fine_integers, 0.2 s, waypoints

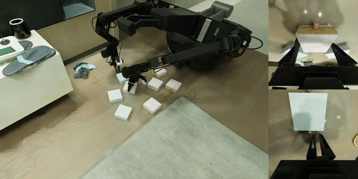R 270 -278 46, 10 32 -94, 95 -30 0, 14. L 295 -88 35, 14 -21 -97, 82 57 0, 100. Camera 862 617 948, -45 -52 -73, -76 65 0
26955,-27779,4571,-23462,-17189,-4066,1362,29541,-8751,3497,13426,25802,-1762,9956

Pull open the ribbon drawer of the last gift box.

26976,-27788,4568,-23466,-17182,-4067,1346,29459,-8875,5057,13418,25732,-1789,10100
